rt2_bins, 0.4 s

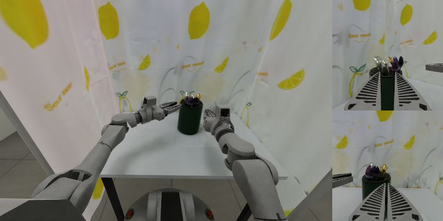R 370 -193 233, 99 0 -14, 0 -100 0, 2. L 457 -40 225, 56 -83 0, -83 -56 1, 35. Base. Camera -238 25 591, 86 0 -50, 0 -100 0

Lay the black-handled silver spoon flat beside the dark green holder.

0 128 128 128 128 128 128 250 128 128 128 128 128 128 181 144 128 128
